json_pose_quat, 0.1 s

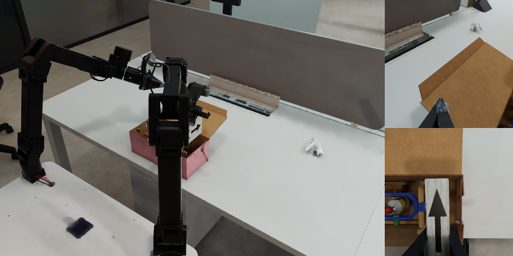R 354 -105 191, 39 0 -92, -1 -100 0, 20. L 491 128 198, 56 -75 -34, -79 -62 6, 0. Camera -411 -663 833, 67 48 -57, 58 -81 0
{"right": {"position": [0.354, -0.105, 0.191], "rotation": [0.000, -0.980, 0.005, -0.200], "gripper": 0.020}, "left": {"position": [0.491, 0.128, 0.198], "rotation": [0.272, 0.744, -0.343, 0.504], "gripper": 0.000}}

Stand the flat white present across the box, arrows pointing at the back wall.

{"right": {"position": [0.353, -0.105, 0.189], "rotation": [-0.002, -0.981, 0.007, -0.196], "gripper": 0.010}, "left": {"position": [0.496, 0.128, 0.172], "rotation": [0.286, 0.722, -0.367, 0.512]}}
